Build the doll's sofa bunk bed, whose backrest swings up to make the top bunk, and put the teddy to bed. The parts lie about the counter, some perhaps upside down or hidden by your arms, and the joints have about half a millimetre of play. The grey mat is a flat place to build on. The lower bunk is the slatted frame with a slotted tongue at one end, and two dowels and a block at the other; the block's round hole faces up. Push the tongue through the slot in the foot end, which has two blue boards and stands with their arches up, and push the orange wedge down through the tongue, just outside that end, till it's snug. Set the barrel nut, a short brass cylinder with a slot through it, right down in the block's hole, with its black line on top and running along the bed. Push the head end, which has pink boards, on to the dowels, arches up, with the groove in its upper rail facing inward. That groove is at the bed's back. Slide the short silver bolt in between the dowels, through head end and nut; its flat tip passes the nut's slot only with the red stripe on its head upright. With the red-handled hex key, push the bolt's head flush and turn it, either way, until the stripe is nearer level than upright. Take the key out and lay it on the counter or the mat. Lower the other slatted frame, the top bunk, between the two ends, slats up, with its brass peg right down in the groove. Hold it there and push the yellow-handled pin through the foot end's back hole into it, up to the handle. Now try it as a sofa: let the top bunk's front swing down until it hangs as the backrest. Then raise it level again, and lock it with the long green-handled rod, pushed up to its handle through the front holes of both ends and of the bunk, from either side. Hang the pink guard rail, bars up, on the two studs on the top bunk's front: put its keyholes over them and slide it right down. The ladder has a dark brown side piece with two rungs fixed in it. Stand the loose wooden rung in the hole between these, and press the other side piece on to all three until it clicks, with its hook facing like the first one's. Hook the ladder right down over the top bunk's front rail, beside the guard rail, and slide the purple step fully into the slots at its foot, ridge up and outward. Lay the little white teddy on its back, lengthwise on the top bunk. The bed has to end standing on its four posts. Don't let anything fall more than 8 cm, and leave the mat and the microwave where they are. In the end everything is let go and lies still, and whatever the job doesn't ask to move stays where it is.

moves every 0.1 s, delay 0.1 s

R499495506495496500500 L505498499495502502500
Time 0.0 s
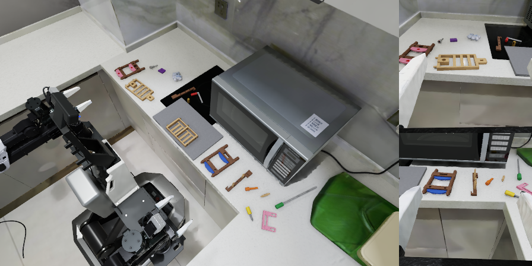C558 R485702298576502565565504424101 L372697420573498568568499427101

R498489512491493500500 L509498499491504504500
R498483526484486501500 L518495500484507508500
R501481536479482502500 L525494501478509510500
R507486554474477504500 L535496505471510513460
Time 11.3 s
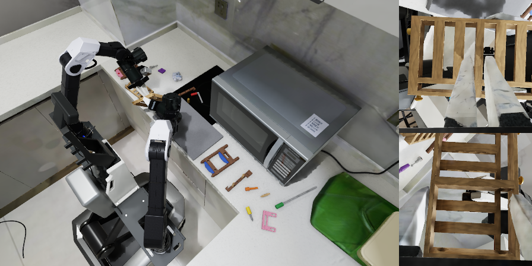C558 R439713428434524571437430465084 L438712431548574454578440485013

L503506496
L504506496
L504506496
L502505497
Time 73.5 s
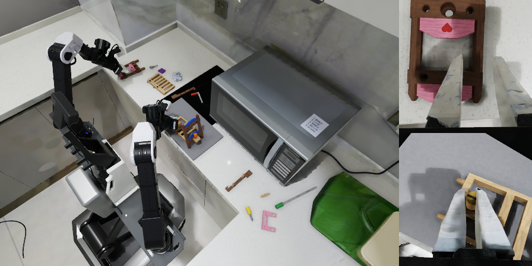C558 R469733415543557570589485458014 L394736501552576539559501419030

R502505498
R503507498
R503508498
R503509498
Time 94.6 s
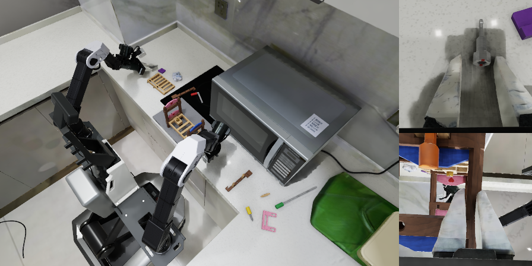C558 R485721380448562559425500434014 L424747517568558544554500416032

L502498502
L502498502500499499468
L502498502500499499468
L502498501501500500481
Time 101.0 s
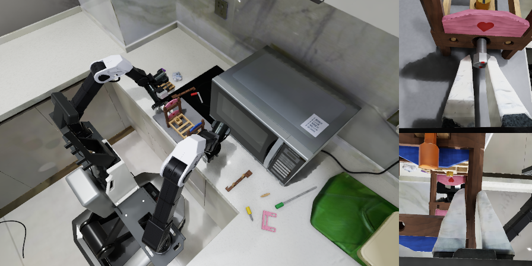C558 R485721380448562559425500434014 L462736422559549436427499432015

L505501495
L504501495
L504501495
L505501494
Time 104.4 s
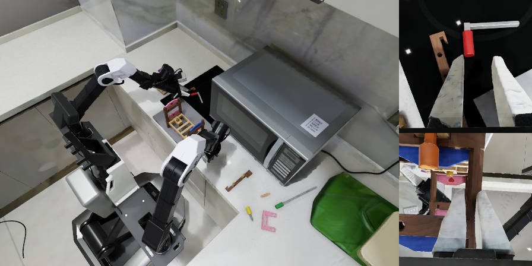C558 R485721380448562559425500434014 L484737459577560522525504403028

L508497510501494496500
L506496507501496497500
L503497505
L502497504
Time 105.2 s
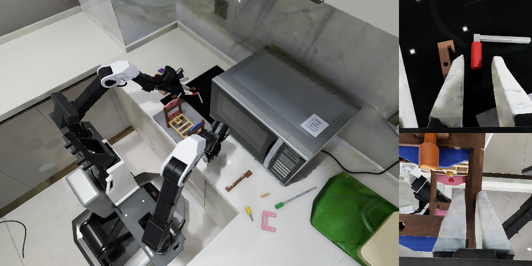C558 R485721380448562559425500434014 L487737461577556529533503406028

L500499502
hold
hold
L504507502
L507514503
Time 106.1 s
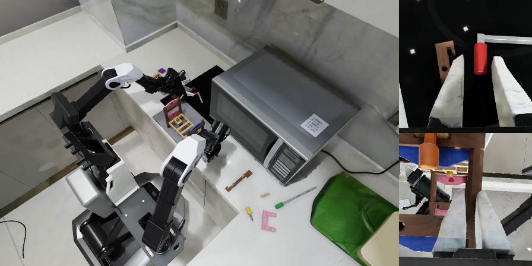C558 R485721380448562559425500434014 L489742463577556530534503406028

L505505501
L505504501
L505503502
L506504502
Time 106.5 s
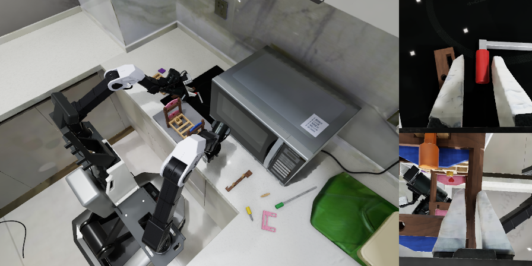C558 R485721380448562559425500434014 L492744464578556530534503406028

L506505502
L503503501
hold
L500500500499500501472
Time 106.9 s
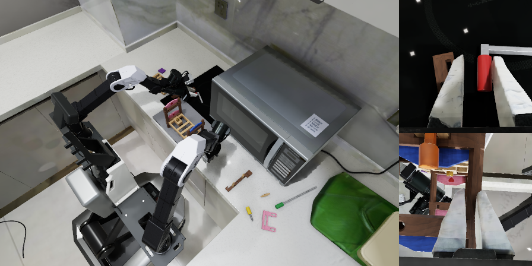C558 R485721380448562559425500434014 L493745465578556530534503406028

L500500500499500501472
L501499500500500500484
L500500499500500500489
L500501499500500500489
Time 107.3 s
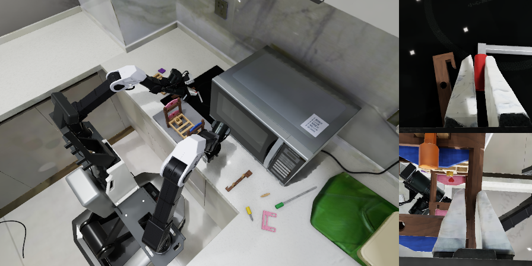C558 R485721380448562559425500434014 L493745465577556530534503406013

L500501499500500500489
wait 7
L499489501
L499477502
L486474493496499504490
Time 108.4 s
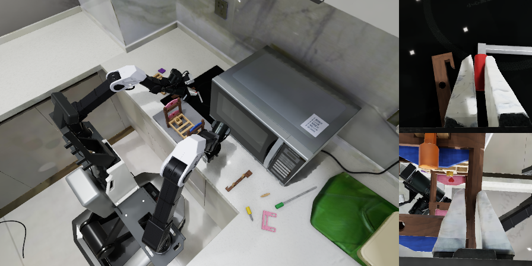C558 R485721380448562559425500434014 L493745464577557529533503406013

L475474484493497506490
L456481472489495512490
L443492465486494517490
L437495460484492522490
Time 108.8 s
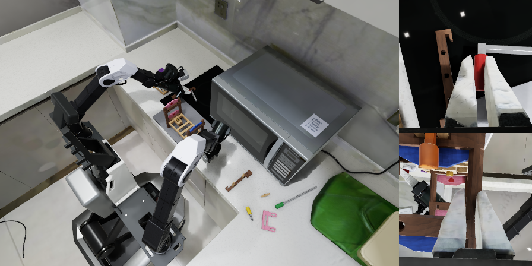C558 R485721380448562559425500434014 L482736458568568526538497408013

L437493460483490524490
L444489461483489527490
L450487462483487529490
L469486470486488527490
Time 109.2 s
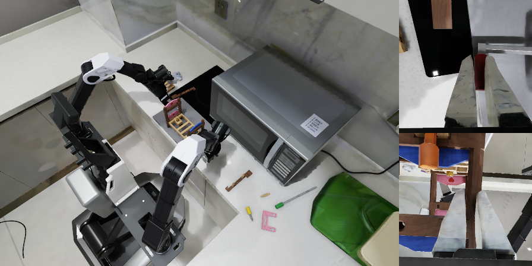C558 R485721380448562559425500434014 L457735442534593513555492417013

L483487477490490524490
L495493485494493517490
L500497489496496510490
L503497495499498504490
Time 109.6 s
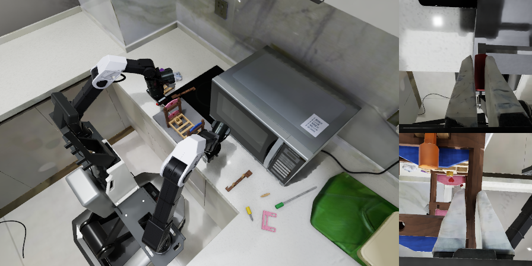C558 R485721380448562559425500434014 L449732434503600503567500425013

L503497497500499502490
L502497499
L502498500
L501498501
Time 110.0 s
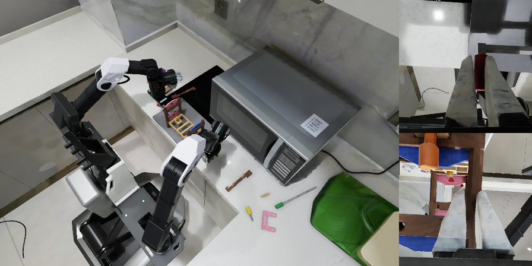C558 R485721380448562559425500434014 L450732432500600502568501426013

L501498501
L501498501
L501498501
hold
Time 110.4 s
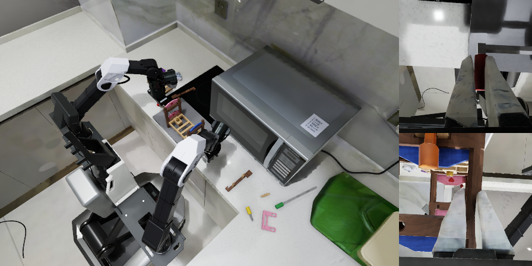C558 R485721380448562559425500434014 L450731432500600502568501426013

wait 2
L501501500
L502502499
L502501498
L502501497
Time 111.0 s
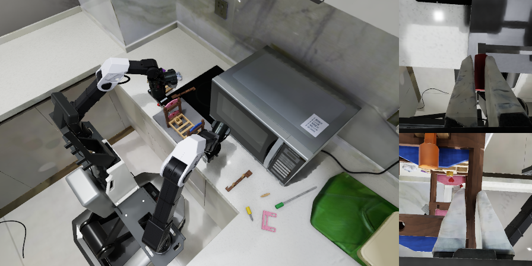C558 R485721380448562559425500434014 L450732432500600502568502426013

L502500497
L502500498
L502500498
L502500497
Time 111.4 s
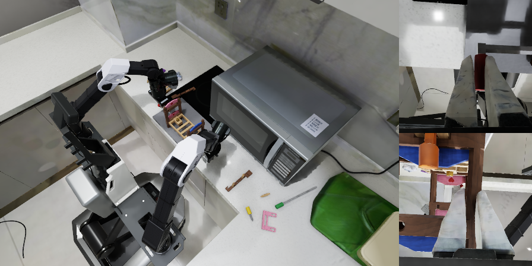C558 R485721380448562559425500434014 L451731431501600502568501426013

L504500496
L505499495
L505500496
L505500496
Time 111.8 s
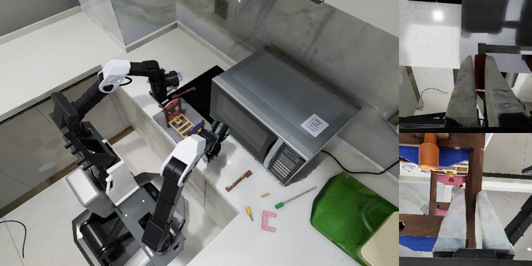C558 R485721380448562559425500434014 L452731430500600502568502426013

L505500495
L504500496
L505500495
L506499495
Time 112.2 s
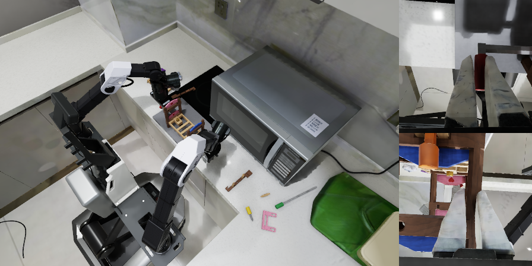C558 R485721380448562559425500434014 L453732429500600503568502427013

L505499495
L503499497
L502499498
L501499499
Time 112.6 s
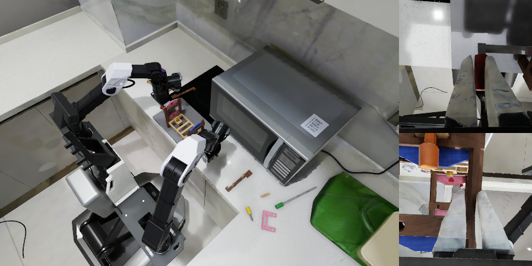C558 R485721380448562559425500434014 L454732428499600503568503427013

L502499499
hold
hold
hold
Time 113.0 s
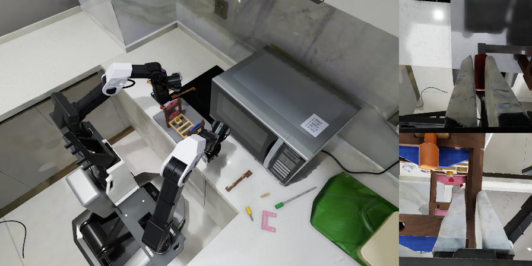C558 R485721380448562559425500434014 L454731428499600503568503427013

L501500498503500495490
L501500498507500491490
L499500496511500488490
L498500496512501487490
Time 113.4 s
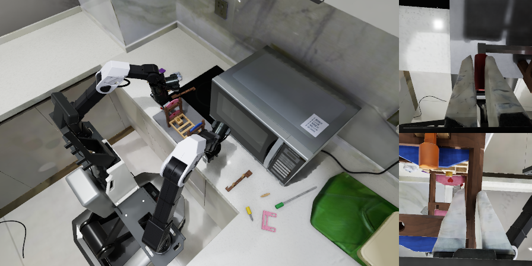C558 R485721380449562559425500434014 L455732428507599510568502427013

L497501496512501486490
L497501496512500485490
L497501496512500485490
L498501496512501485490
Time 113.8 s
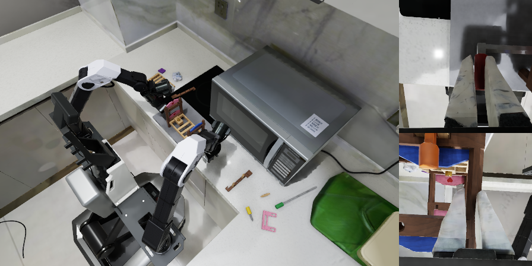C558 R485721380449562559425500434014 L454733427525593526569502427013

L498502496513501486490
L498502496513500486490
L498502497512501486490
L498503497512501486490
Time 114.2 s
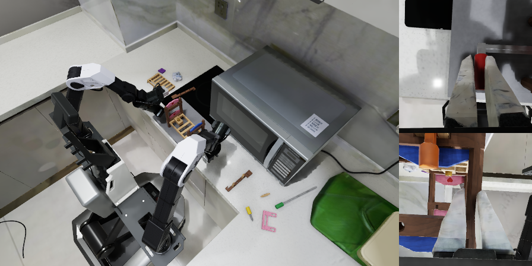C558 R485721380449562559425500434014 L454734427542581542569502427013

L498503497513501486490
L498504497513501486490
L498505497512501486490
L498505497512501486490
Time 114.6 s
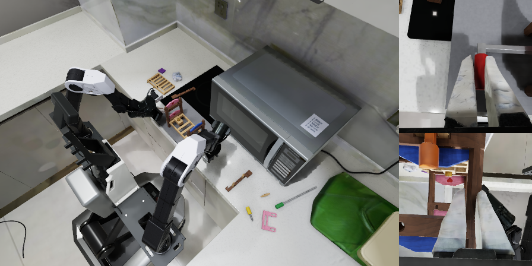C558 R485721380449562559425500434014 L454735427556562555569502427013

L498505498512501486490
L498505498512501486490
L499505498510500488490
L499504498509500490490
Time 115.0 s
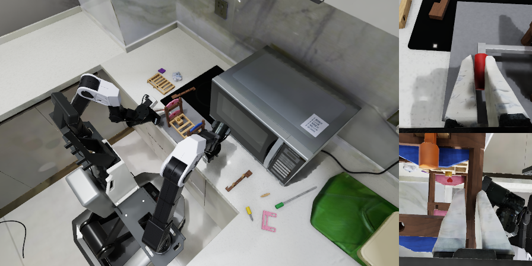C558 R485721380449562559425500434014 L454736427567538564569500428013

L499502498505501494490
L498502498
L499500498497501503490
L500497499494500505490
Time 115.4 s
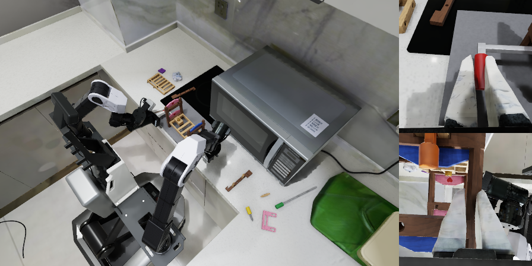C558 R485721380449562559425500434014 L454737427569532565569500428013

L498497502496501504490
L496498504
L494500506
L492500507
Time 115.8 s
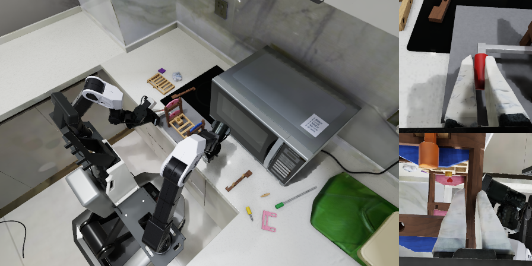C558 R485721380449563559425500434014 L454736427569537563568499426013

L490501508500499502490
L489503509
L490502508
L492501506
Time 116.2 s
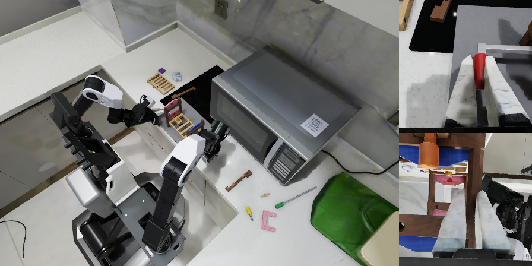C558 R485721380448563558425500433014 L453736428569537562567499426013

L494501505
L494501504
L494501504
L494501504
L496501503
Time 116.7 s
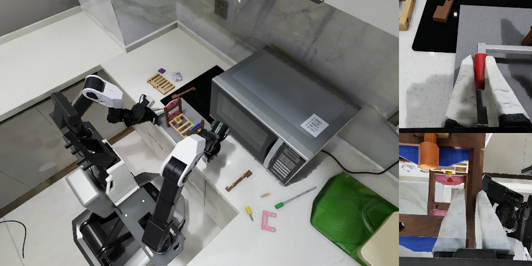C558 R485721380448562558425500433014 L452736429569538562567499426013

L497501502
L498501501
L498501501
hold
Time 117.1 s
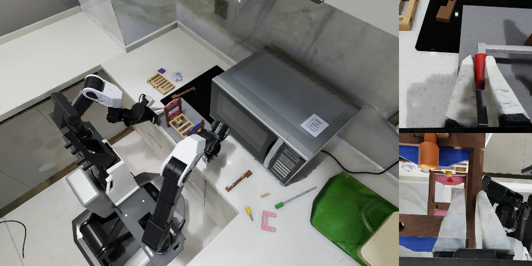C558 R485721380448562559425500434014 L451736429568538562568499426013

hold
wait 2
R500499500500500500514 L495500505
R500499500500500500513 L489501511500499500490
R500499500500500500510 L480503518497494502490
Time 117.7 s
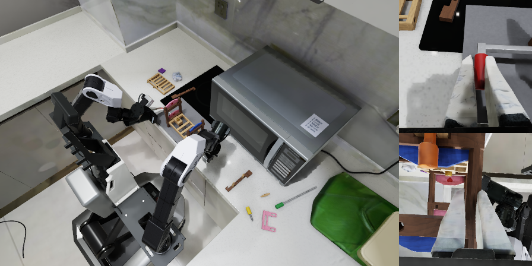C558 R485722380448562558425500434020 L450736431568537563568500427013

R501498502 L475505522495490504490
R507492497 L466505530493485507490
R512485491502500499500 L460506536492481508490
R521478484499502496500 L461506536492481508490
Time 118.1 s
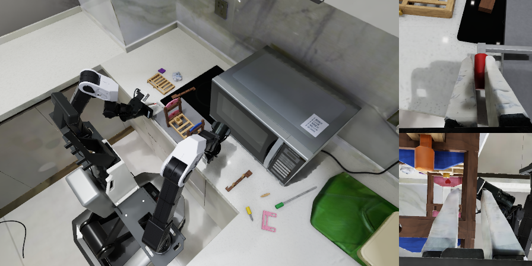C558 R485721378447563557426498433025 L439739441554547570579500438013

R525473480497503494500 L466505532493483506490
R537481469489506485500 L481508522496489502490
R546494459481509478500 L492514513498494501490
R549501452476510476511 L499515505
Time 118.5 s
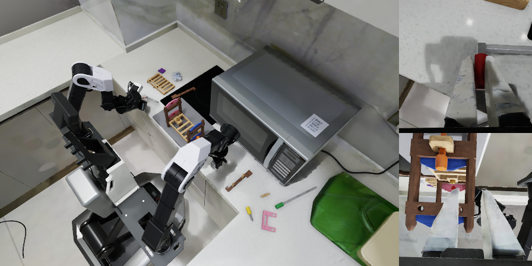C558 R496718367459577549422499437025 L426742451535557575590504456013

R548504450475509476511 L502512501
R548508450474507477506 L503505500
R547512451473506478500 L503502500
R547516452472505479500 L503501500
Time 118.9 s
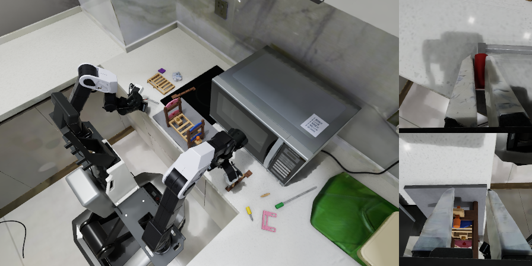C558 R515722346493598517416503446035 L426746452533557575590504457013

R546520452471504481500 L503501500
R545523453470503482500 L503501499
R545526453470502483500 L503500499
R539527458472502487500
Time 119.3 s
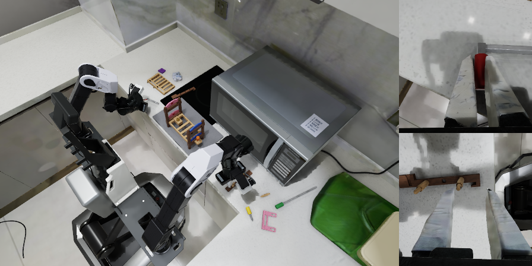C558 R533728326522594475415506448035 L426746452533557575590504457013

R532528460475502490500
R523523472482501493500
R514518480487501496500
R508510490493500498500
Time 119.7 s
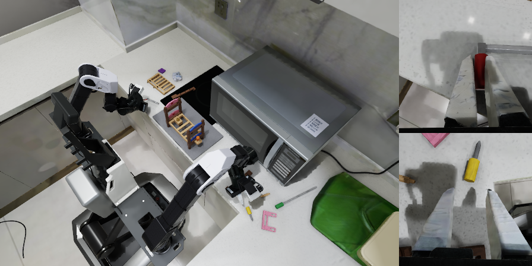C558 R545736312533579448414502449035 L426746452533557575590504457013

R505506494496500499500
R503502497
hold
hold
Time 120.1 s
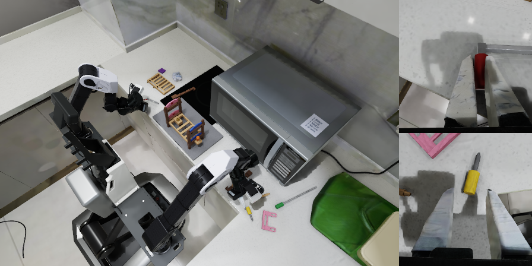C558 R546738310534575444414500449035 L426746452533557575590504457013

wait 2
L500500500500500500514
L500500500500500500514
L500500500500500500511
hold
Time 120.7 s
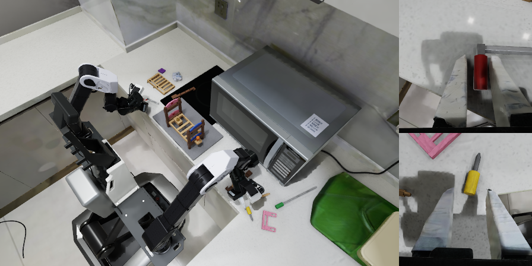C558 R546738310534575444414501449035 L426746452534557575590504457024

hold
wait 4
L497495494
L495490488
L495480488499501500500
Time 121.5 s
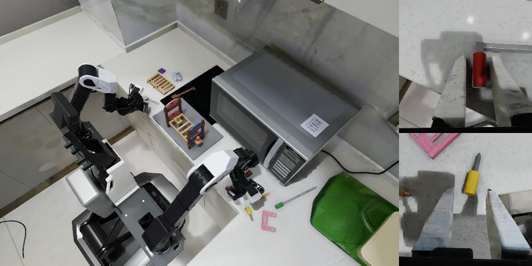C558 R547738310534575444414501449035 L427745451534557574590503457025

L494475490498502502500
L503480515494506505488
L515487538491510507488
L519490558491509505492
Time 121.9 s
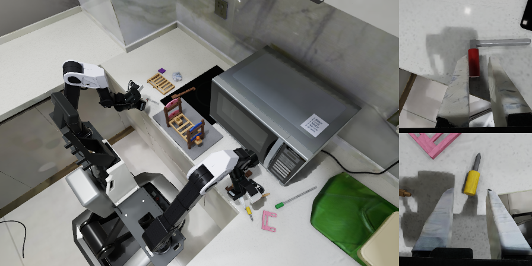C558 R547738310534575444414501449035 L427739450536565567585506448018

L519492561490509504500
L517494555492509501500
L515494549494508499500
L509497535496505500500
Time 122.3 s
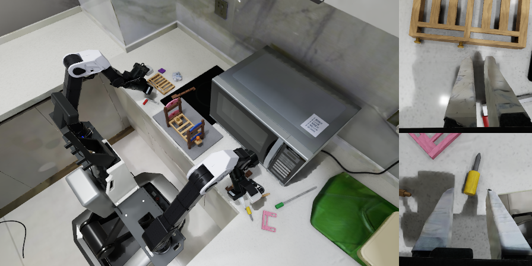C558 R547738310534575444414501449035 L435736470542574552575503434013

L506498526498503500500
L503499515
L501499509499501500500
L499500504
